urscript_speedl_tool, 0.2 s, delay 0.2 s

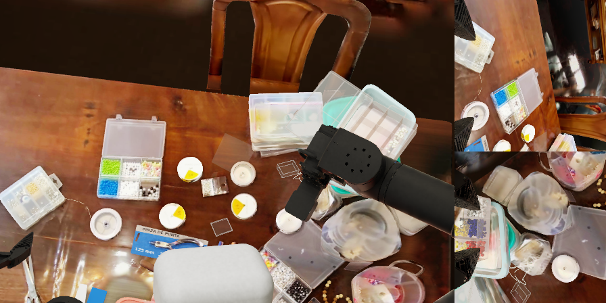R 247 1318 443, 29 95 13, -82 17 55, 49. L -453 1345 352, 39 59 71, 88 -2 -48, 92. Camera 1565, 0 93 36, 100 0 0

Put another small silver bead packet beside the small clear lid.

speedl(in_tool([0.003, 0.031, 0.015, -0.03, -0.04, -0.08]), a=5) # right
rq_move(138) # right
speedl(in_tool([0.000, 0.000, 0.000, 0.00, 0.00, 0.00]), a=5) # left
rq_move(0) # left
